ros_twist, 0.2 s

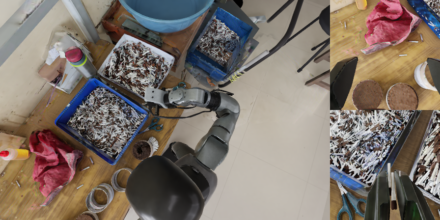R 281 -153 105, 62 46 -63, 59 -81 0, 8. L 214 365 205, 71 -34 -62, -39 -92 5, 82. Camera 92 -36 794, 16 -20 -97, -75 -66 1

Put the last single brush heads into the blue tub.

right_twist: {linear: {x: 0.020, y: 0.107, z: -0.003}, angular: {x: -0.01, y: 0.02, z: 0.25}}
right_gripper: {position: 0.000}
left_twist: {linear: {x: 0.000, y: 0.000, z: 0.000}, angular: {x: 0.00, y: 0.00, z: 0.00}}
left_gripper: {position: 0.082}
